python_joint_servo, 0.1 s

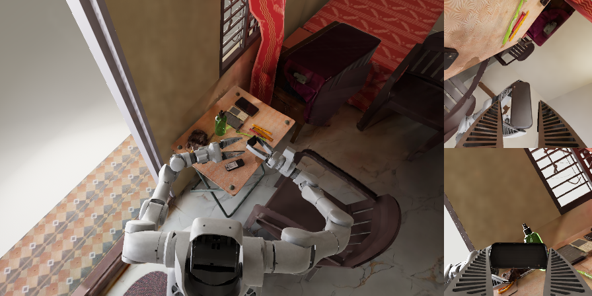R joints -16 -58 -76 -69 100 23 57, 593 -147 164, 56 82 9, 75 -46 -48, 104. L joints 29 9 11 -49 -157 59 41, 581 -83 152, 37 -93 0, 65 26 72, 64. Camera -123 -3 1322, 50 1 -86, 7 -100 3
right.servo_j([-0.281, -1.011, -1.320, -1.210, 1.737, 0.395, 1.001])
right.gripper.move(0.104)
left.servo_j([0.503, 0.159, 0.189, -0.850, -2.748, 1.035, 0.713])
left.gripper.move(0.064)

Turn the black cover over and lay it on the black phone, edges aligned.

right.gripper.move(0.101)
left.servo_j([0.494, 0.137, 0.194, -0.851, -2.715, 1.014, 0.684])
left.gripper.move(0.062)
